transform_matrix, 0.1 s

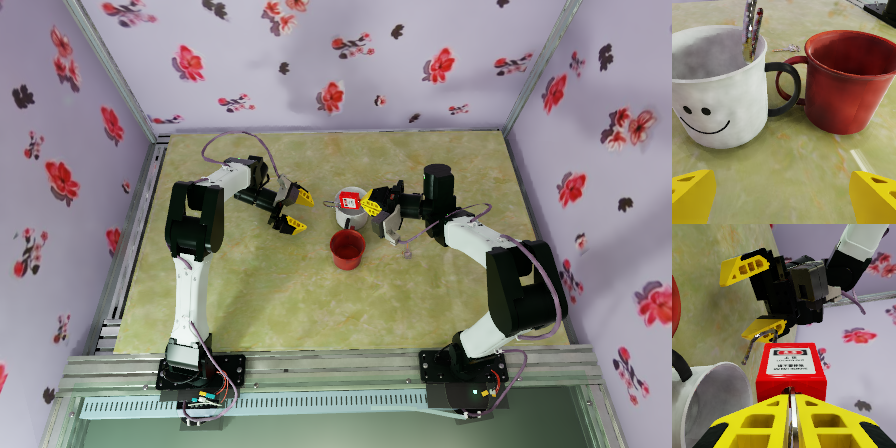R 350 -87 176, 30 92 -25, 28 17 94, 3. L 381 65 71, -24 -91 -33, -97 26 0, 69. Camera -162 -8 947, 51 -1 -86, -2 -100 0
right matrix: -0.910 0.284 0.302 0.350 0.357 0.166 0.919 -0.087 0.211 0.944 -0.252 0.176; gripper: 0.003
left matrix: -0.086 -0.966 -0.245 0.381 -0.318 0.259 -0.912 0.065 0.944 -0.001 -0.330 0.071; gripper: 0.069

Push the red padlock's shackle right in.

right matrix: -0.959 0.118 0.259 0.339 0.273 0.116 0.955 -0.084 0.083 0.986 -0.143 0.146; gripper: 0.000
left matrix: -0.073 -0.966 -0.250 0.378 -0.307 0.260 -0.915 0.065 0.949 0.010 -0.316 0.073; gripper: 0.070
